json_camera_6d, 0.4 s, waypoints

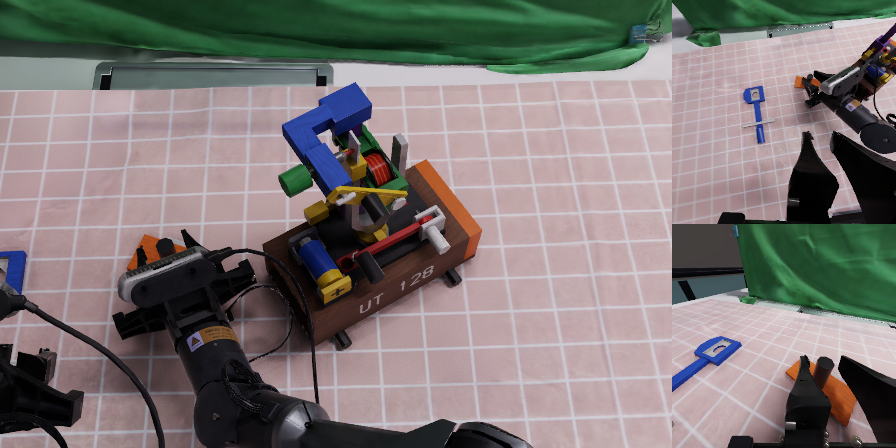R -180 29 920, -42 -63 65, 90 -37 21, 44. L -246 108 688, 9 -13 99, 98 16 -6, 26. Camera 861, 0 -49 -87
{"right": {"position": [-0.180, 0.029, 0.920], "rotation": [-0.109, -0.676, -0.729, 0.903, -0.375, 0.212], "gripper": 0.044}, "left": {"position": [-0.246, 0.108, 0.688], "rotation": [0.153, -0.978, -0.144, 0.984, 0.163, -0.064], "gripper": 0.026}}

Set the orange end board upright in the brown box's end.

{"right": {"position": [-0.179, 0.029, 0.922], "rotation": [-0.113, -0.681, -0.724, 0.903, -0.375, 0.212], "gripper": 0.044}, "left": {"position": [-0.246, 0.108, 0.688], "rotation": [0.153, -0.978, -0.142, 0.985, 0.163, -0.064], "gripper": 0.025}}
